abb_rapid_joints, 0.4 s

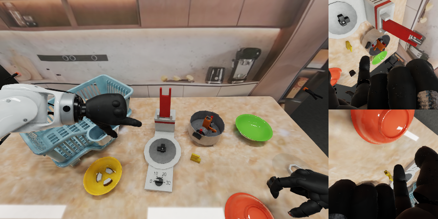R joints -63 14 15 -107 -4 -33 -7, 252 -335 158, -39 68 -62, -91 -20 36, 36, tips -9 -130 187, -9 -169 186, -10 -141 106, 3 -138 95, 18 -131 88. L joints 35 -26 -24 -104 73 -33 18, 452 128 258, 8 -16 -98, 43 -89 18, 64, tips -25 116 187, -20 195 186, -14 141 92, 4 140 85, 17 139 82. Camera 170 -9 615, 70 1 -71, 1 -100 0
T_ROB_R: MoveAbsJ [-62.6,14.0,15.1,-106.8,-4.4,-32.6,-7.1], vmax, fine, tool0;
T_ROB_R: g_MoveTo 35.6;
T_ROB_R: Set_thumb [-8.9,-130.4,187.2];
T_ROB_R: Set_index [-8.8,-169.3,186.4];
T_ROB_R: Set_middle [-9.5,-140.5,106.0];
T_ROB_R: Set_ring [3.0,-137.5,94.9];
T_ROB_R: Set_little [18.4,-130.7,87.7];
T_ROB_L: MoveAbsJ [34.8,-25.7,-24.2,-104.5,72.9,-33.1,17.7], vmax, fine, tool0;
T_ROB_L: g_MoveTo 63.7;
T_ROB_L: Set_thumb [-25.4,116.3,187.1];
T_ROB_L: Set_index [-19.8,194.6,186.1];
T_ROB_L: Set_middle [-14.4,140.6,92.0];
T_ROB_L: Set_ring [3.7,140.1,85.0];
T_ROB_L: Set_little [17.1,139.1,81.6];

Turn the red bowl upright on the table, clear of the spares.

T_ROB_R: MoveAbsJ [-69.6,16.5,15.4,-107.5,13.0,-32.2,-3.8], vmax, fine, tool0;
T_ROB_R: g_MoveTo 35.3;
T_ROB_R: Set_little [18.3,-130.8,87.6];
T_ROB_L: g_MoveTo 65.6;
T_ROB_L: Set_thumb [-25.2,116.4,187.1];
T_ROB_L: Set_index [-19.1,193.8,185.9];
T_ROB_L: Set_middle [-14.5,140.6,91.9];
